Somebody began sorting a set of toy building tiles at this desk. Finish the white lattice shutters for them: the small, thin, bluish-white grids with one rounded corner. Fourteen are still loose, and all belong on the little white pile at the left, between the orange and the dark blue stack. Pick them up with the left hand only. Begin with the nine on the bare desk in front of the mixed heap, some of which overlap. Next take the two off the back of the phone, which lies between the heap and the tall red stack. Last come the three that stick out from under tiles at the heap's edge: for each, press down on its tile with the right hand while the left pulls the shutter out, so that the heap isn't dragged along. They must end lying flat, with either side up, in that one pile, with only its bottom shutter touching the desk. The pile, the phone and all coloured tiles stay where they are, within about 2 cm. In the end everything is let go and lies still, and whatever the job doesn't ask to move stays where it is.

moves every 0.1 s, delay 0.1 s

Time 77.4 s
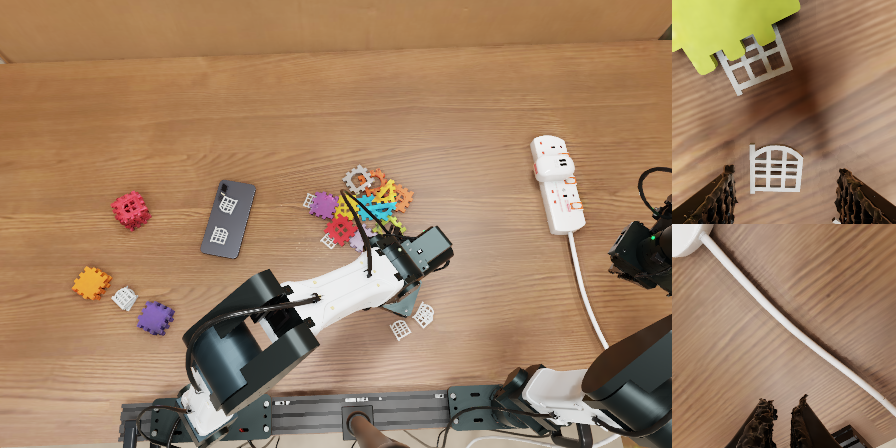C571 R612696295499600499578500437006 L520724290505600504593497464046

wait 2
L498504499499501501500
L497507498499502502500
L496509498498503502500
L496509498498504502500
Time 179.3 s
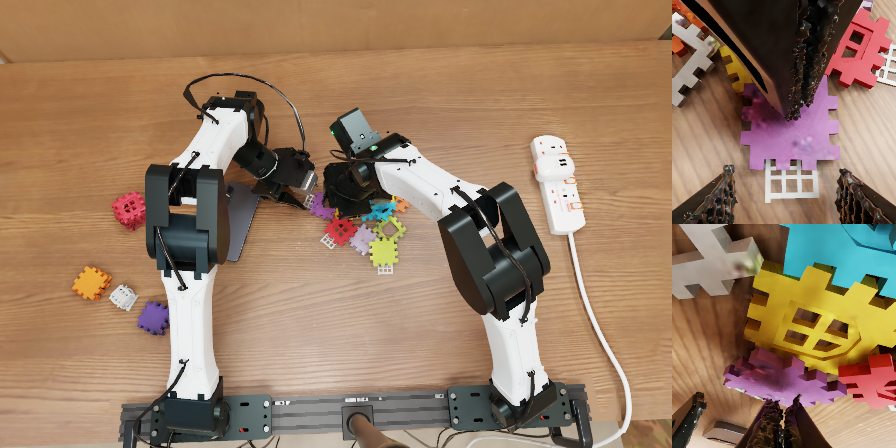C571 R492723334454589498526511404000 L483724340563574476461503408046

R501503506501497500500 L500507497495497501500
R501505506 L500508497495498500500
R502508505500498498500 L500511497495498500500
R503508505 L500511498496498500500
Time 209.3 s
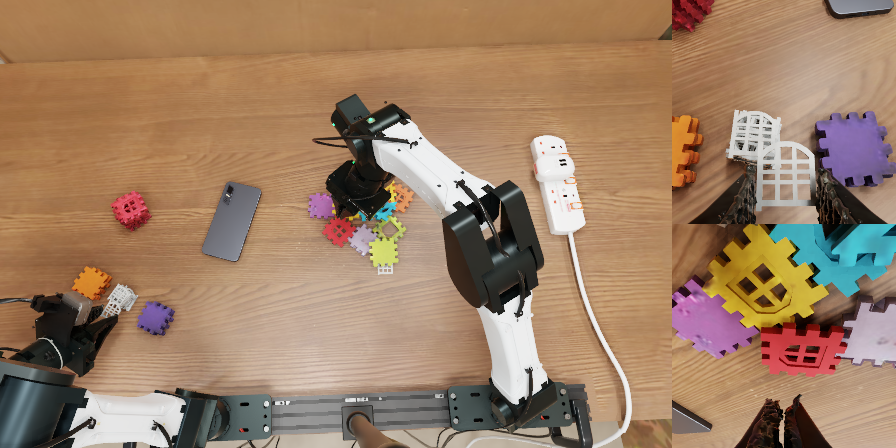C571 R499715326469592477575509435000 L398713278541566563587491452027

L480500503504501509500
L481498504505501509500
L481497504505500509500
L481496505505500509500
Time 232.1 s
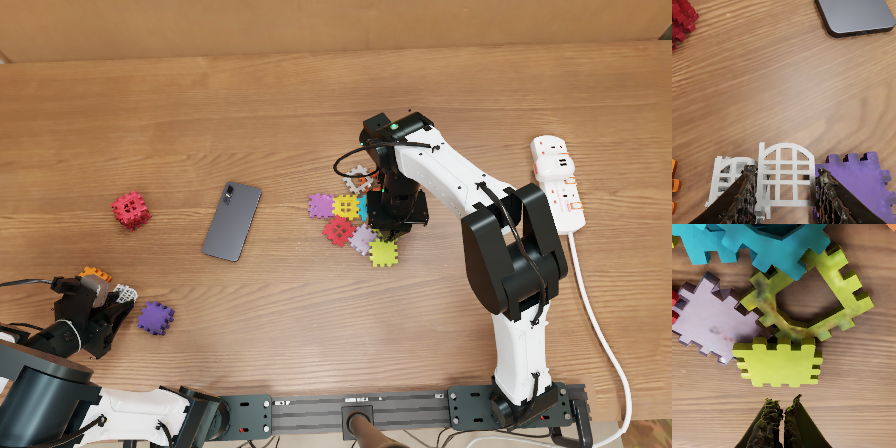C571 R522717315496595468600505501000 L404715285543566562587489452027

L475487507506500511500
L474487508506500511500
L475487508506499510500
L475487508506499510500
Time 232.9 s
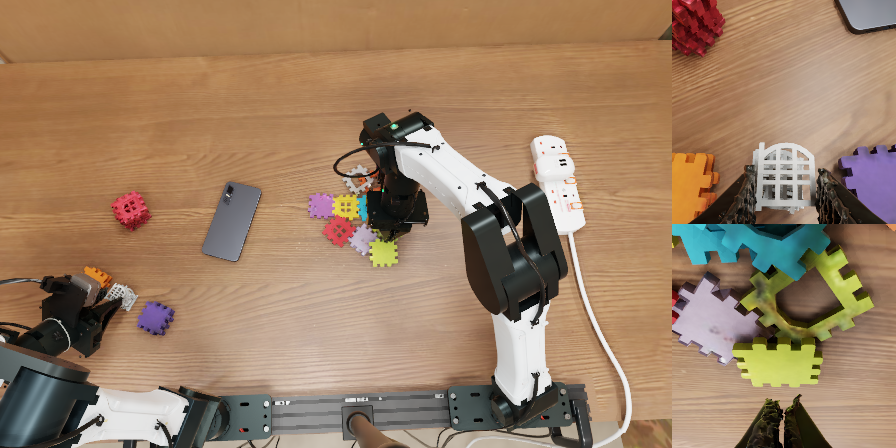C571 R522717315496595468600505501000 L398713287538566564587497451027

L498496501
L499497501
L499498500
hold
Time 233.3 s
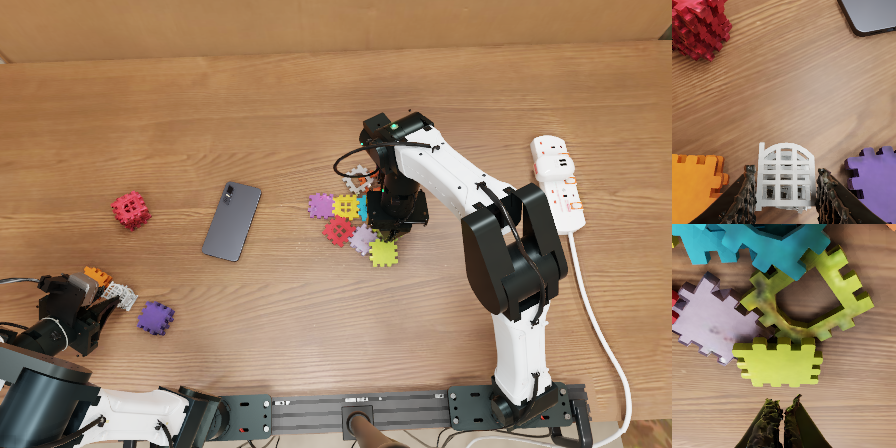C571 R522717315496595468600505501000 L398712287537566565587499451027

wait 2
L500503500
L500506500
L501509500
L503512499
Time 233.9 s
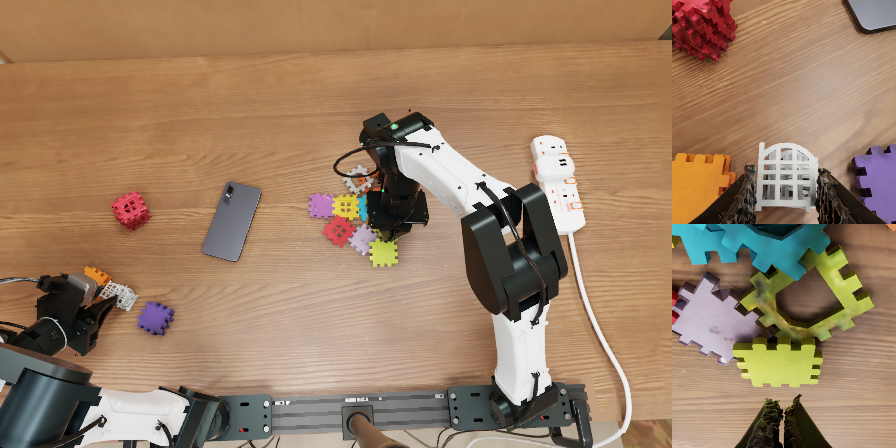C571 R522717315496595468600505501000 L397712287535567566587502451027

L506514498499500496500
L508516497498500495500
L510515497498500494500
L511514496498500493500
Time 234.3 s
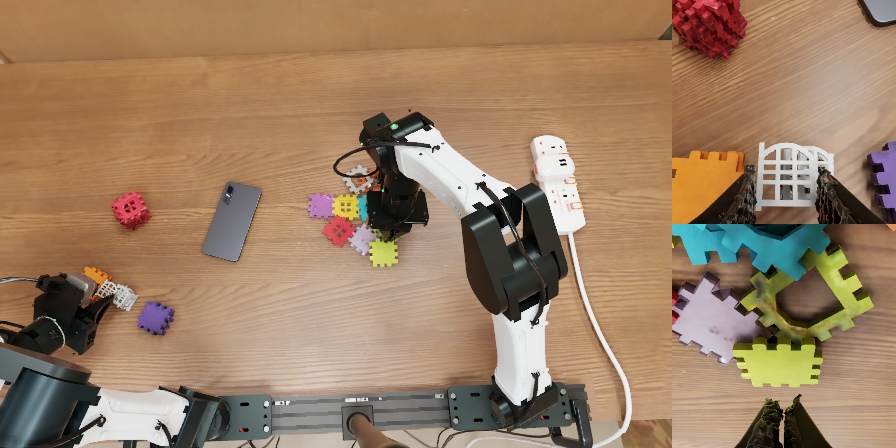C571 R522717315496595468600505501000 L395713288533567566587505451027

L512513496497500493500
L512513496497500493500
L512512496498500493500
L512513496498500493500
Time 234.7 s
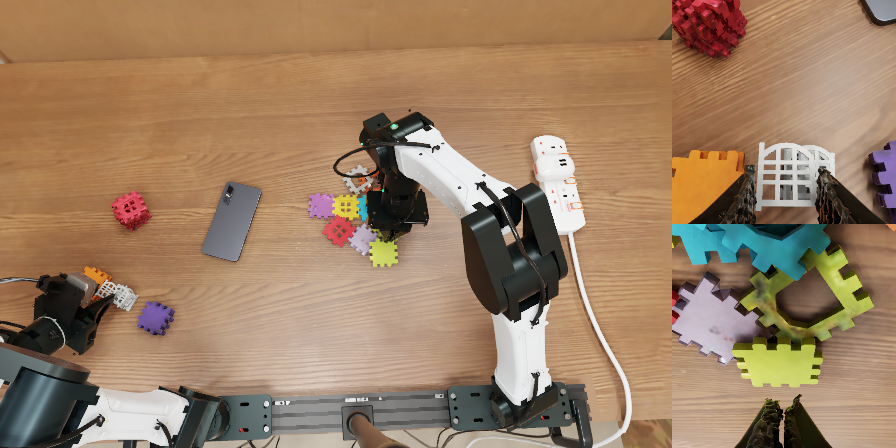C571 R522717315496595468600505501000 L395714288533567566587505451027

L511511496498500494500
L507506497498500497500
L503502499
hold
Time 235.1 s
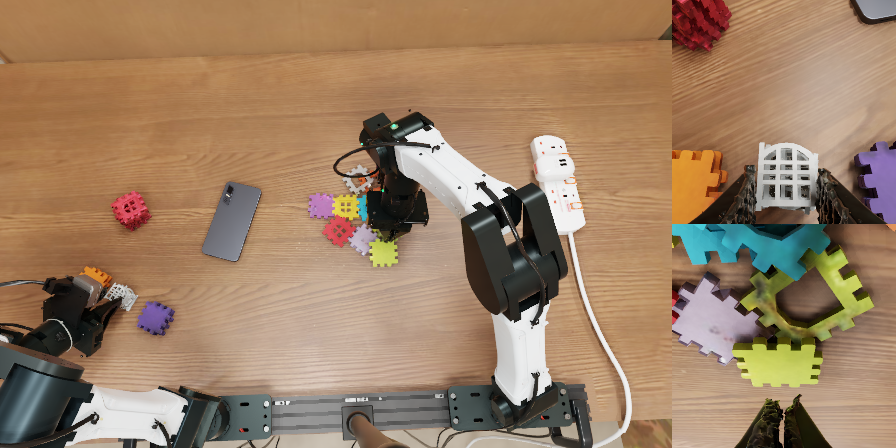C571 R522717315496595468600505501000 L397716287537566565587500451027

hold
hold
R501493500 L500501500500500500520
R501485500 L500501500500500500520
R504473501 L499496500500500502511
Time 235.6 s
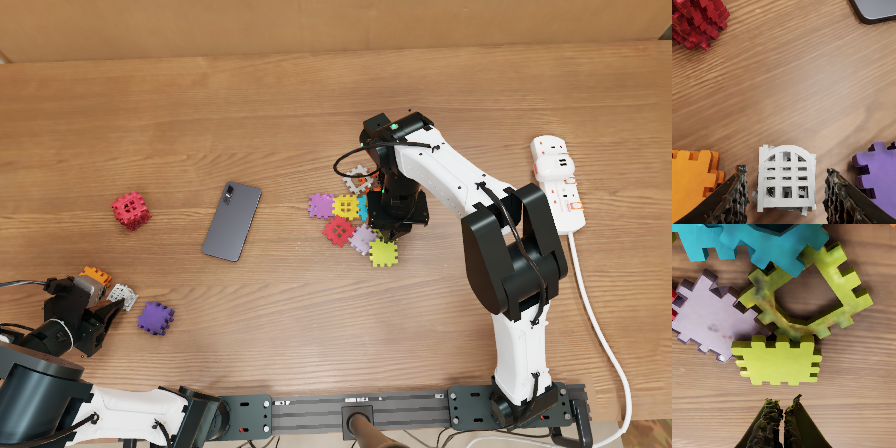C571 R522716315497594467600504501000 L398716287537566565587499451040

R506464504 L497492501501500504500
R512460505503500501540 L495488502502500506500
R518457508505500502540 L494484502503500508500
R527462509507500503540 L494474501502500507525
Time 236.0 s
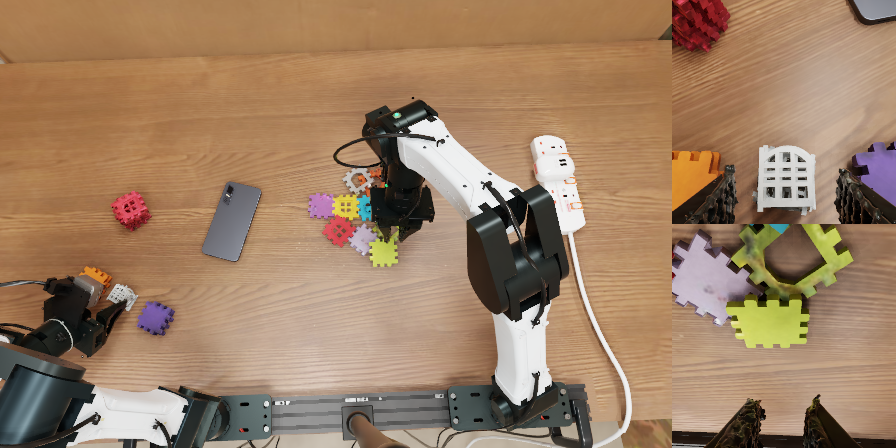C571 R524709313499592462600502501028 L397715287536566566587501451046

R532468509507499502521 L495468500502500505525
R525477506506498501511 L494473501501500504512
R525485503505498500500 L487473499502500506500
R525488502505498500500 L485473496501500505500
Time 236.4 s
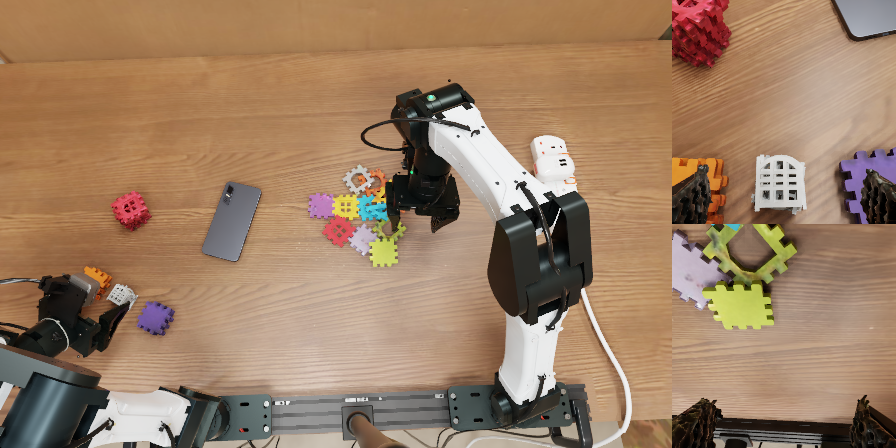C571 R532702315495593464600505499060 L399710286536566565587501451070

R527489500504498500500 L484472495502500505500
R524491499504498499500 L484476497502500507500
R519493497503498499500 L485482495502501507500
R515493496503498499500 L486486492501501506500
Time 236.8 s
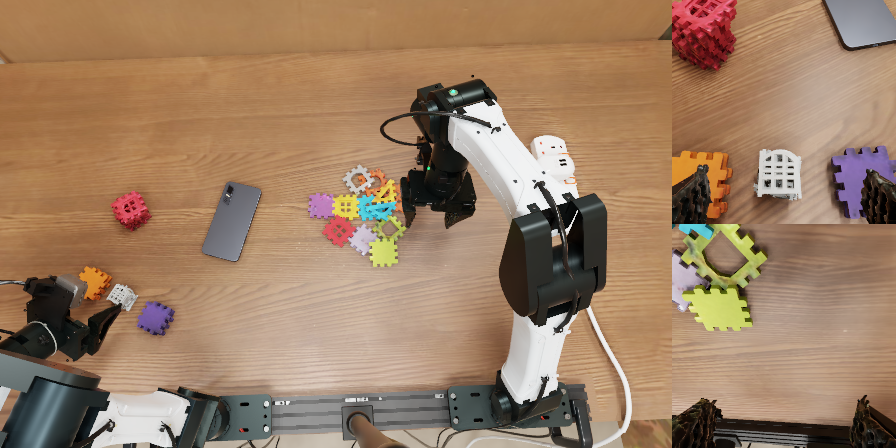C571 R538701317495594465600506500060 L398705285537566566588498452070

R514493497503498499500 L485488491501501506500
R513492498503499499500 L486490492501501505500
R513493497503499499500 L487492493501502504500
R513493497503499499500 L487493492500502503500
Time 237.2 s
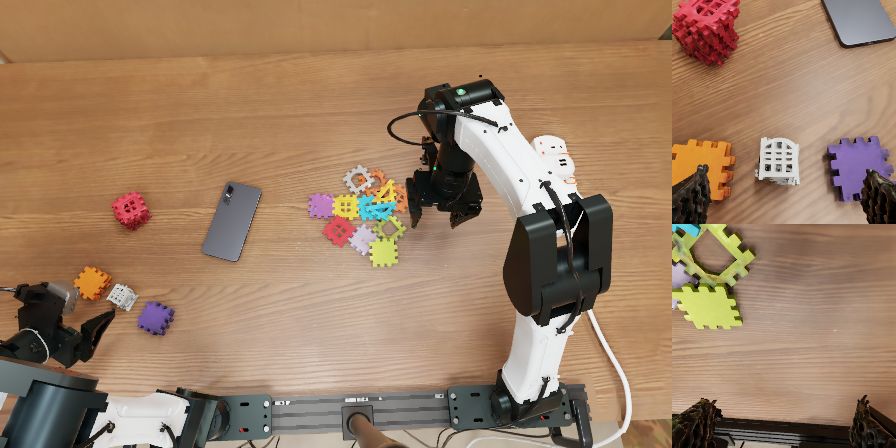C571 R540701317495594465600506500060 L396703282537565566588498453070

R513493497503499499500 L487495492500502503500
R511493497503499499500 L489496495500501503500
R509493497503499499500 L490496498500501504500
R507493497503499498500 L491496499500501504500
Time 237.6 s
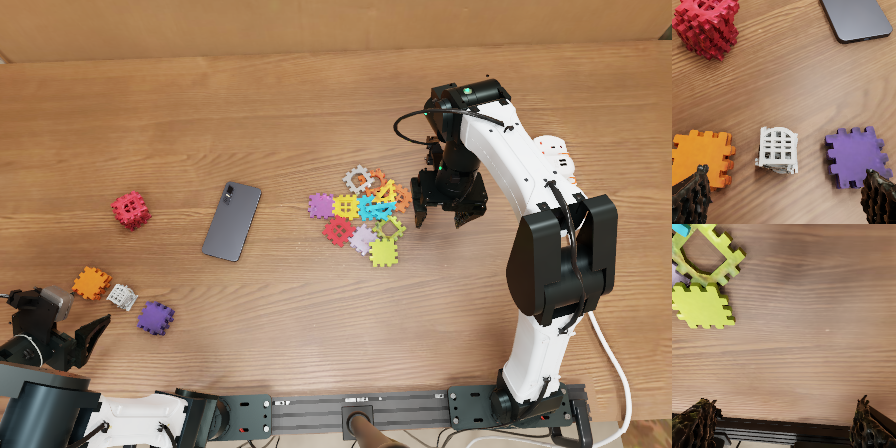C571 R542701317494593465600506501060 L395703280538565566588497452070

R507493497503500498500 L491495499500501503500
R507493497503500498500 L491495500500501503500
R506493497503500499500 L491495500501501503500
R505494498 L494497500
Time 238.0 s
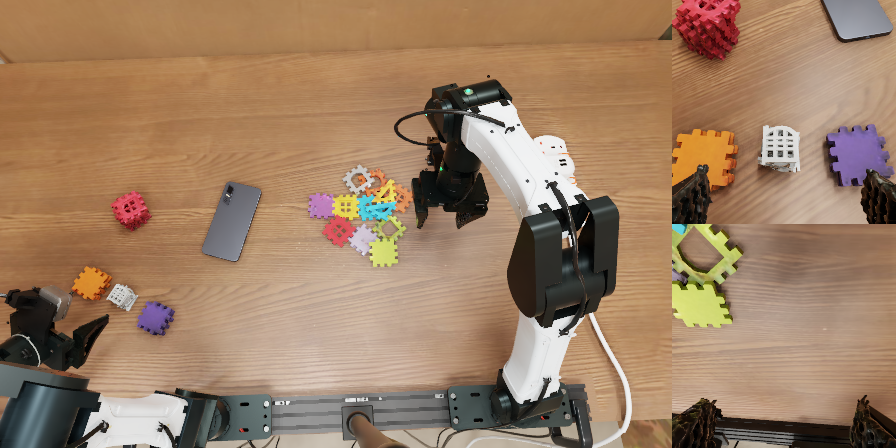C571 R542700317495594466600506501060 L394702280537566565588498452070

R504496499 L497499499
R502500499
hold
hold
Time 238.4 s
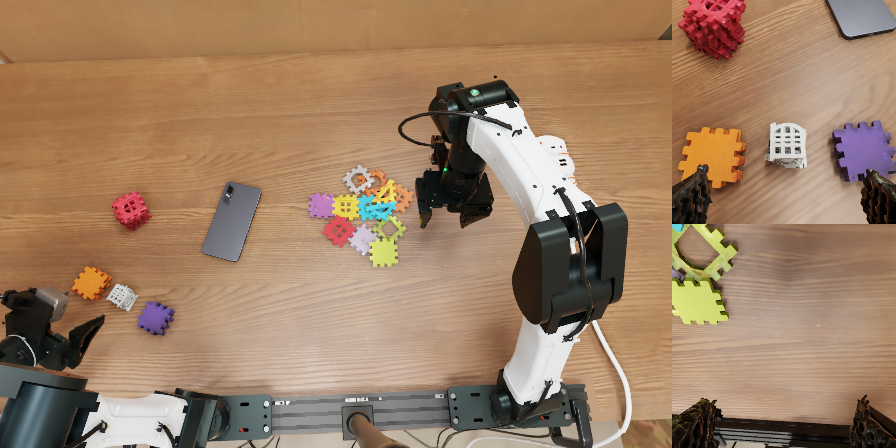C571 R543699316496594467600505501060 L393702279537566566587500451070

hold
hold
hold
hold
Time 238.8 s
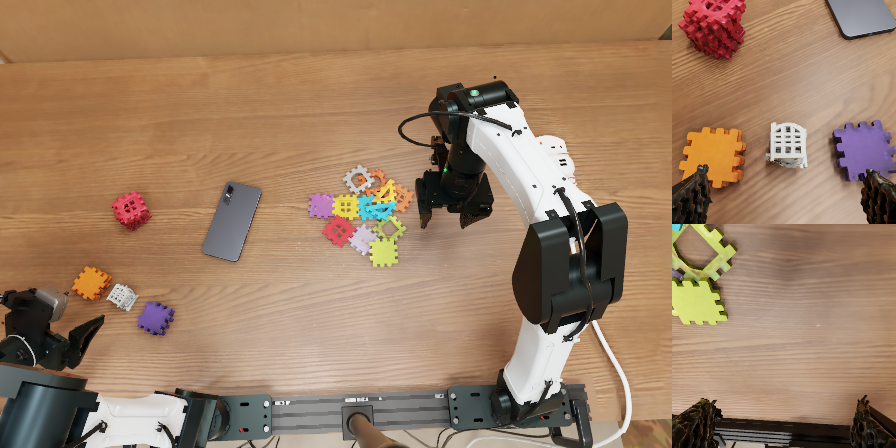C571 R543699316496594467600505501060 L393702279537566566587500451070

hold
hold
hold
hold
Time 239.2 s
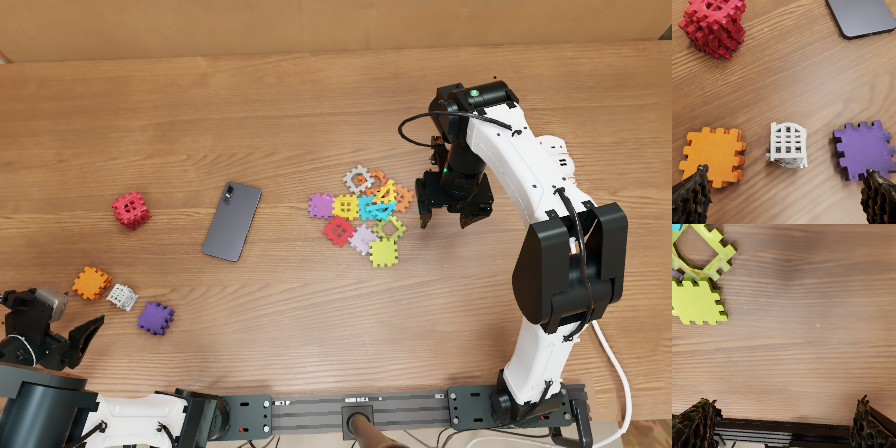C571 R543699316496594467600505501060 L393702279537566566587500451070

hold
hold
hold
hold
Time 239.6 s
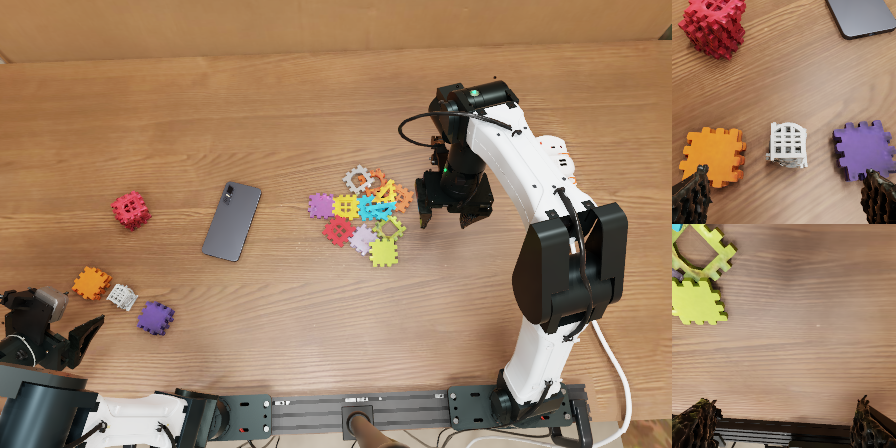C571 R543699316496594467600505501060 L393702279537566566587500451070

done
